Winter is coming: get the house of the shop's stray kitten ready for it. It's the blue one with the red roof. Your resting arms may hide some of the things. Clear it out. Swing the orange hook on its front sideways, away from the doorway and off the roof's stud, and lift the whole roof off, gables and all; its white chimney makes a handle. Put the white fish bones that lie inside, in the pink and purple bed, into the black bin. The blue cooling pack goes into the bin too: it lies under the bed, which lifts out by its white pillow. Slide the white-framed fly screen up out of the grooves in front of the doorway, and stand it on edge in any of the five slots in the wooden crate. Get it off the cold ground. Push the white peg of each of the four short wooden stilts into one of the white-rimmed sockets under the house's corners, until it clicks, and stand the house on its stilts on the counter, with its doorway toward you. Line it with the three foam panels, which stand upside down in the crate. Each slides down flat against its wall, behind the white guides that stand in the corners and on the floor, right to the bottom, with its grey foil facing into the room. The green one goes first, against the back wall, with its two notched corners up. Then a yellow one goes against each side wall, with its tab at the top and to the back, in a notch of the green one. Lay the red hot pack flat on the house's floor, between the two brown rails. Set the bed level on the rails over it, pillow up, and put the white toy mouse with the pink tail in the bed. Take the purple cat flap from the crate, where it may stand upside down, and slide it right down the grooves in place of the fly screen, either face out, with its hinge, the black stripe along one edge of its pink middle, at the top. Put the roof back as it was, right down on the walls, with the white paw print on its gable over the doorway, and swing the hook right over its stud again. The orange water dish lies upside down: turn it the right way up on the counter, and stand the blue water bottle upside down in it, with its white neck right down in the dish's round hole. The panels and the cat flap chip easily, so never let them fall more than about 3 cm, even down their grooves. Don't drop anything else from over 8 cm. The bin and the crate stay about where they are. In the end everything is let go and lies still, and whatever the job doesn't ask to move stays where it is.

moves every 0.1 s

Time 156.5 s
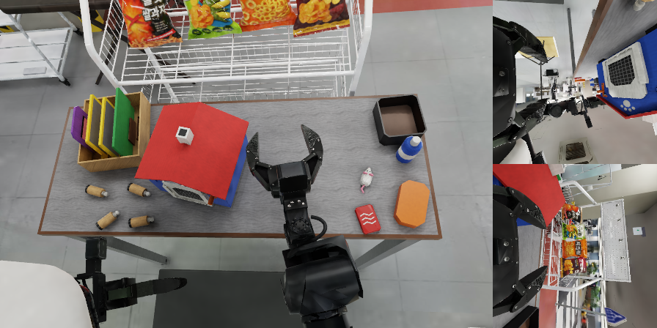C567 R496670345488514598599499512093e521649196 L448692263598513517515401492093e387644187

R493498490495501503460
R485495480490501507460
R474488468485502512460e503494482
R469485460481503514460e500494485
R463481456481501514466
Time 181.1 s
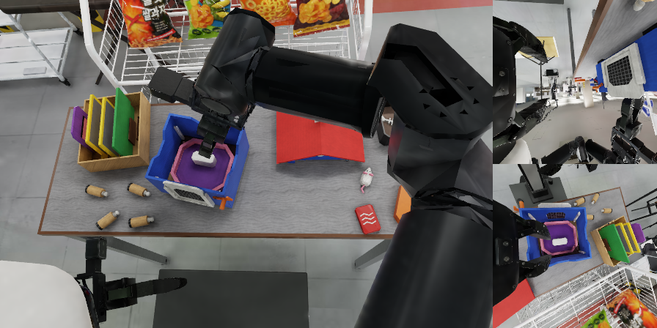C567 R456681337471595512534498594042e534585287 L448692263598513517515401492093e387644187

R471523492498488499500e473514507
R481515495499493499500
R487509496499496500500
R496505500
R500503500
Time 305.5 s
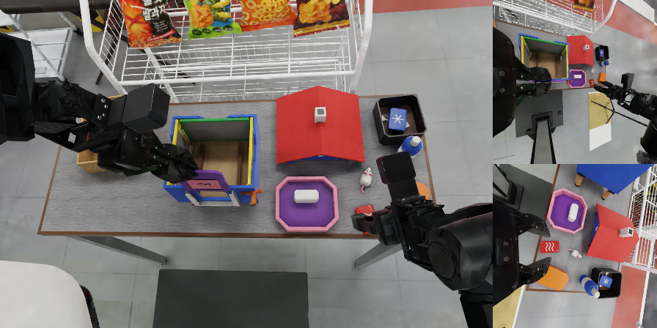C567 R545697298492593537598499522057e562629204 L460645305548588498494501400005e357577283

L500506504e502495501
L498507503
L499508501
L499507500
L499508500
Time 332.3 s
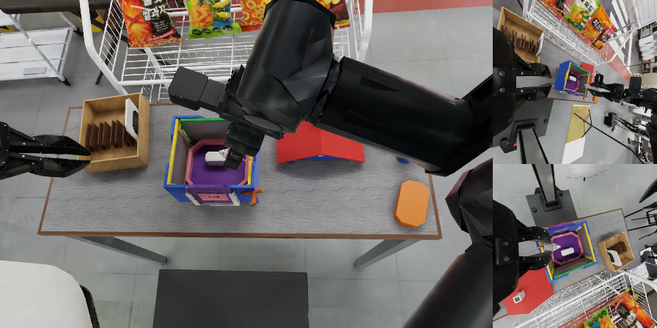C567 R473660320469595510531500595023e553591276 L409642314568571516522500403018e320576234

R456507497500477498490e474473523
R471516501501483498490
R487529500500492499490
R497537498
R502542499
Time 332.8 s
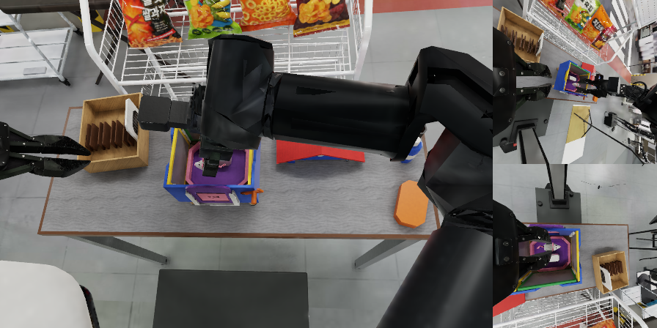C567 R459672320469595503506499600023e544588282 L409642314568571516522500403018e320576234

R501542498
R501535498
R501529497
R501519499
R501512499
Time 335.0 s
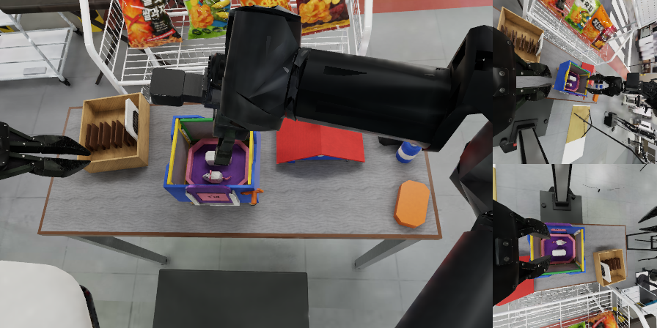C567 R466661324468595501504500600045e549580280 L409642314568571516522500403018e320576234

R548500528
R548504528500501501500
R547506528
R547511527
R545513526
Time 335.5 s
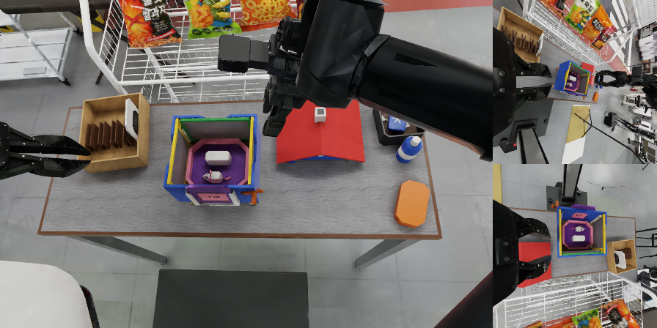C567 R492663340467594502504500600046e558579273 L409642314568571516522500403018e320576234

R544519525500501501500e505515495
R544523525e502518497
R543526524
R542525525
R536522520499501500500
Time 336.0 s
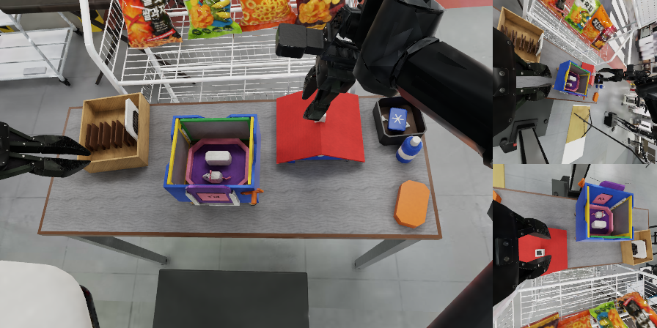C567 R513674352466594502503500600046e558586273 L409642314568571516522500403018e320576234

R531519516
R520512512
R513508507
R505504503
R501502501
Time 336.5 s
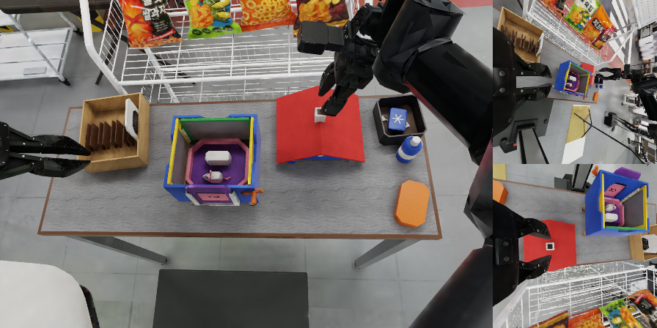C567 R521679357466594501504500600046e554589275 L409642314568571516522500403018e320576234

hold
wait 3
R500505499
R500510498
R500517497
R500522498
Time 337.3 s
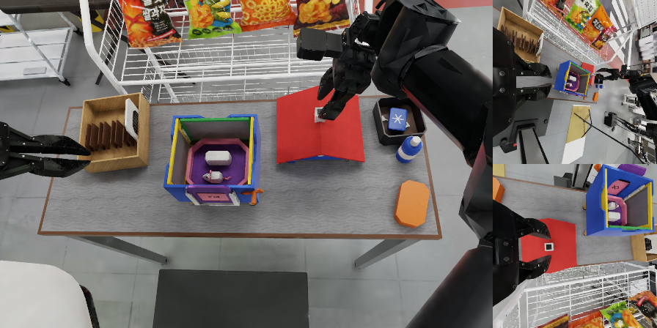C567 R520683356466594502504500600046e553591276 L409642314568571516522500403018e320576234

R501520498
R501517499
R501511500
R501507499
R501503500
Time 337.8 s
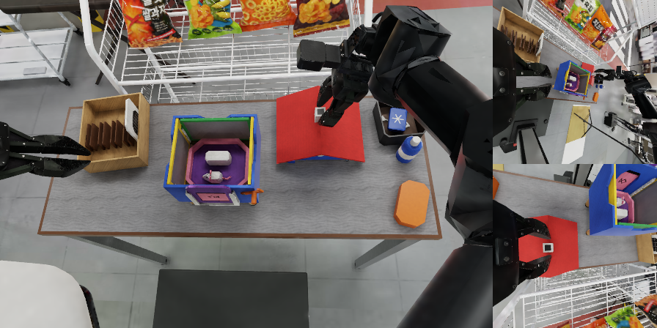C567 R520689356466594501504500600046e551594276 L409642314568571516522500403018e320576234

hold
R500501500500500501460
R500501500500500501460
R500501500500500500464
R499500500500500500477
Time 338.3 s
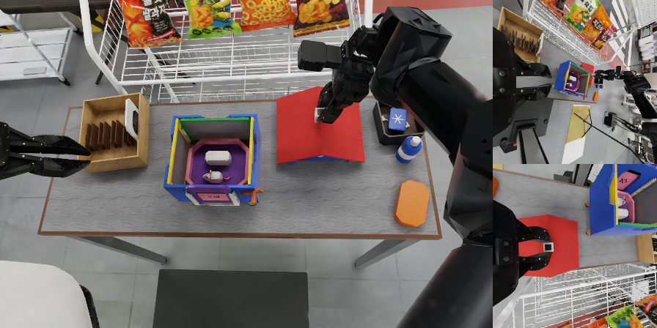C567 R521690356466594501504500600024e551594276 L409642314568571516522500403018e320576234

R499500500500500500477
R499500500500500500477
R499490500
R499480500
R499463501
R498453501
R496445502
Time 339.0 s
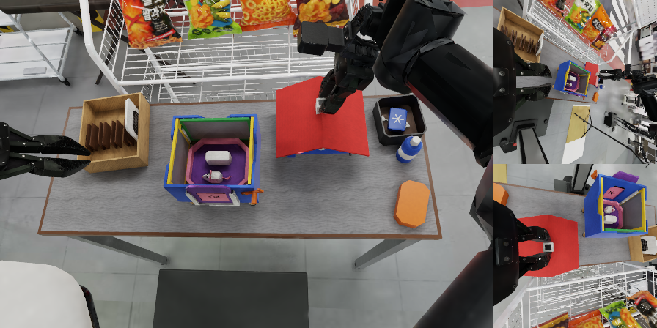C567 R520675355466594500504501600024e556587274 L409642314568571516522500403018e320576234

R495443501
R494441501
R494442501
R491447499e507486493
R487452496502500501490e506489494
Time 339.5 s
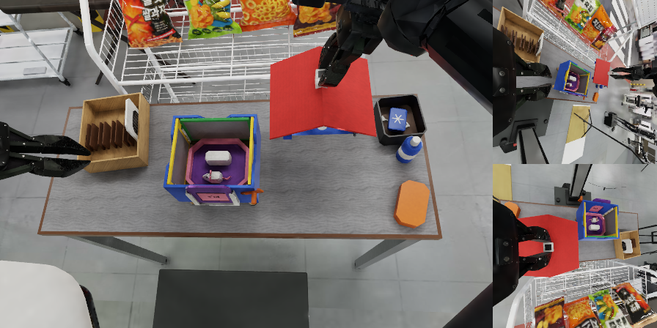C567 R518648354466594501505501600024e560577272 L409642314568571516522500403018e320576234

R477462492502500503490
R472470489
R464480484500499502490
R458487481
R453494479501500502490
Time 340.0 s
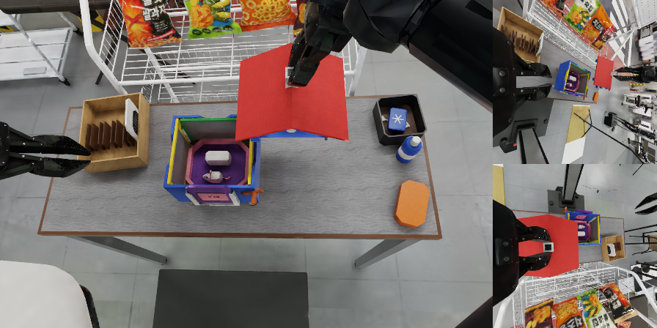C567 R501638347463593502506500600024e561574271 L409642314568571516522500403018e320576234

R449496477
R449498475500499502490
R449498475500499503490
R450499476
R449499476501499502490e484512514
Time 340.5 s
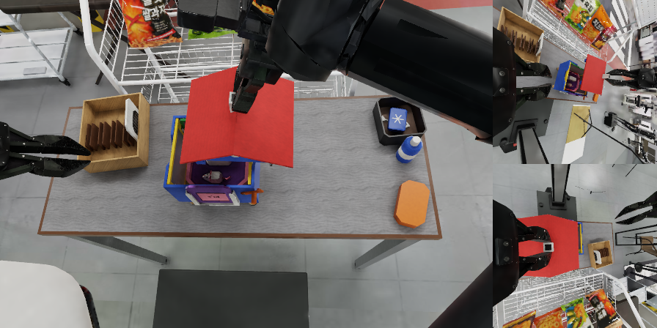C567 R475637335460592503507500600024e556575275 L409642314568571516522500403018e320576234

R455501478e484516513
R461504480500499503490
R477508489
R492511495
R500509499
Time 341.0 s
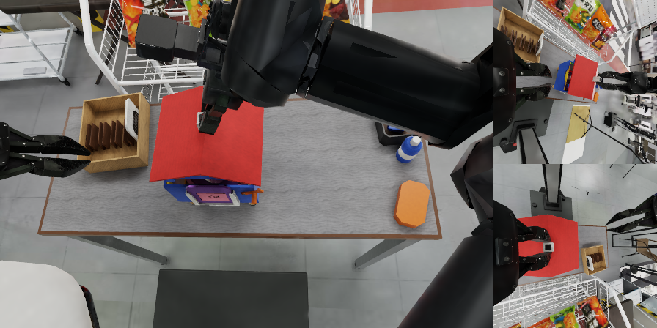C567 R463641328457590503506500600024e551581279 L409642314568571516522500403018e320576234

R500506500
R501503501
hold
hold
hold
R500503501
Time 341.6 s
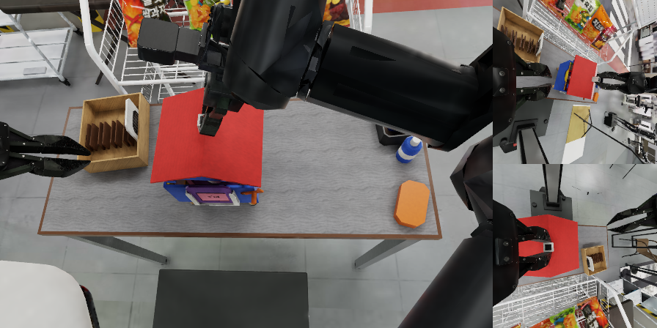C567 R463642328457590503506500600024e551582279 L409642314568571516522500403018e320576234

R500506501
R500505500
R500505500
R500506501
R501505500
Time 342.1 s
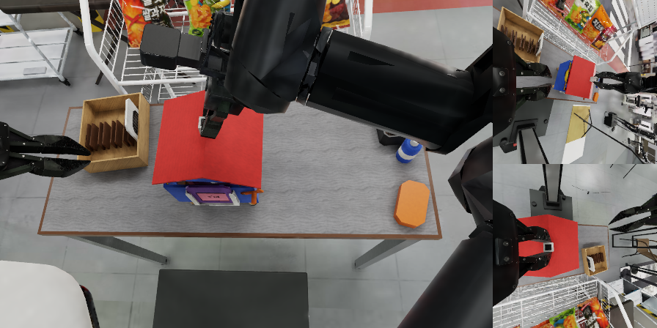C567 R462645328457590503506500600024e551583279 L409642314568571516522500403018e320576234

R501505501
R500506501500500499490
R500505501
R497502498
R496501497
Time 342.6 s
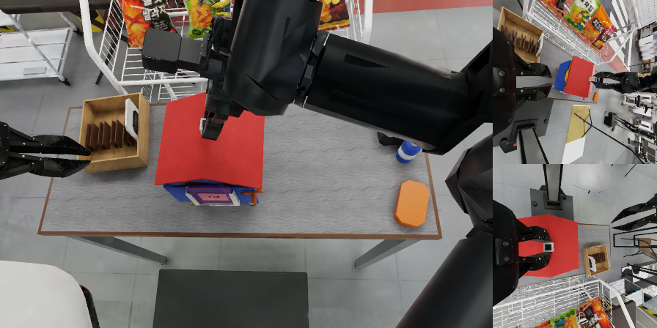C567 R462647329458591503506499600024e550584279 L409642314568571516522500403018e320576234

R495500496
R495500496
R494500496
R495500496
R496501498499499498490
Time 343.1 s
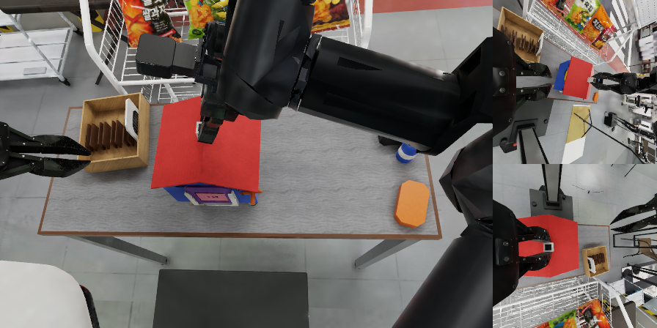C567 R460647327459591503506500600024e549584280 L409642314568571516522500403018e320576234

R496503499499499497490e491492507
R496503500500500496490
R497503500500500496490
R498504500500500497490
R501506502499500497490
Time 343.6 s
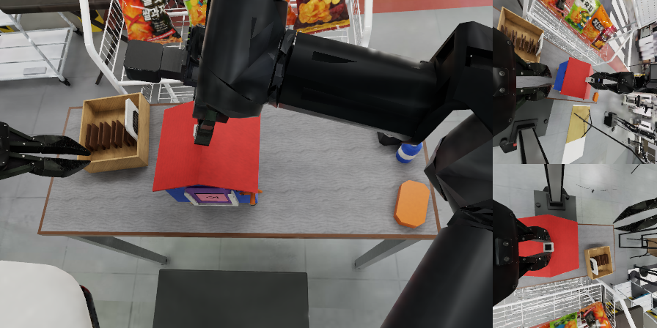C567 R459650327464593502506500600024e545582282 L409642314568571516522500403018e320576234

R501504502
R501502501
R501502500
R501502500
R501502500
R501502500
R501502500
R500500500
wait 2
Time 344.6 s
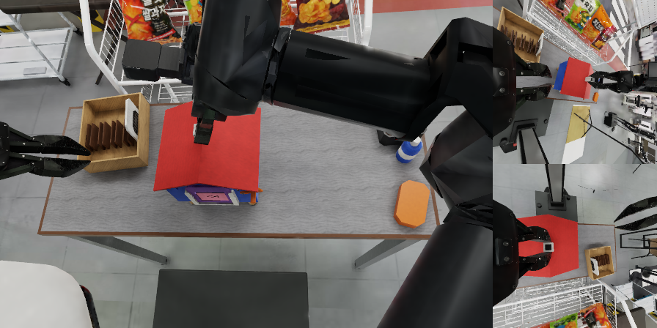C567 R459650328465594502505500600024e544582283 L409642314568571516522500403018e320576234

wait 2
R501500500500500500527
R501500500500500500527
R500499500500500500523
R500498500500500501510
R500487500
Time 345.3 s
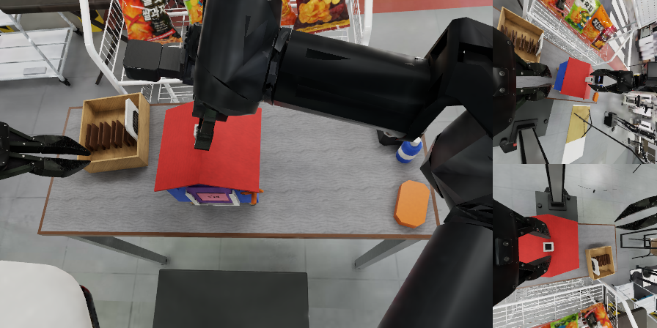C567 R460650328466594501506501600049e545581282 L409642314568571516522500403018e320576234

R499477500
R508474494502503503472
R518477485502506505472e528495483
R532491475503510508478e545510466
R540500470504513510491
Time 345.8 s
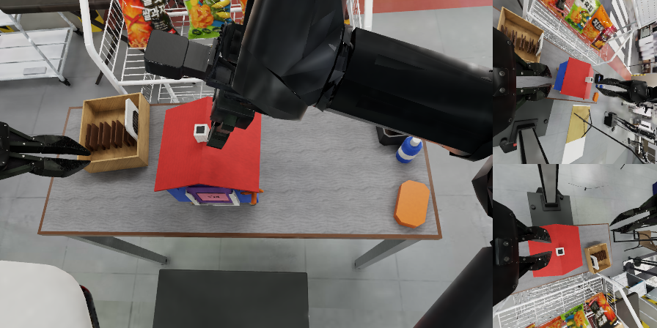C567 R467641322459591507515499599024e555580276 L409642314568571516522500403018e320576234

R542508464502514510500
R539508465501515511500
R531510470498517510500
R525513476496518509500
R516514481493519509500
